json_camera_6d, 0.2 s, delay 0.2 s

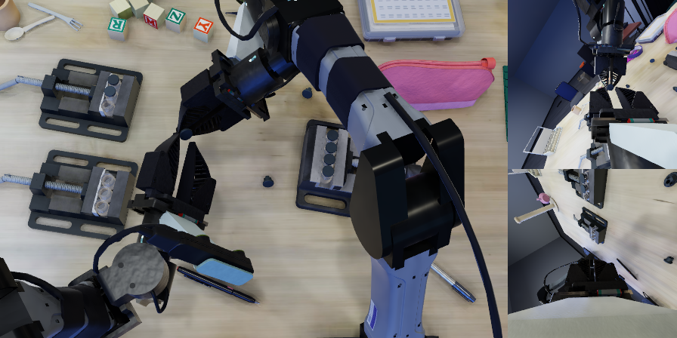R -98 -63 756, -78 47 41, 59 37 71, 11. L -92 -33 732, 21 -92 32, 61 38 69, 31. Camera 859, 7 -33 -94
{"right": {"position": [-0.098, -0.063, 0.756], "rotation": [-0.180, -0.802, 0.569, 0.594, 0.373, 0.713], "gripper": 0.011}, "left": {"position": [-0.092, -0.033, 0.732], "rotation": [0.763, -0.049, -0.644, 0.611, 0.379, 0.695], "gripper": 0.031}}

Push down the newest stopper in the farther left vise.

{"right": {"position": [-0.098, -0.063, 0.756], "rotation": [-0.180, -0.802, 0.569, 0.594, 0.373, 0.713], "gripper": 0.000}, "left": {"position": [-0.094, -0.040, 0.741], "rotation": [0.780, -0.067, -0.622, 0.597, 0.374, 0.709], "gripper": 0.032}}
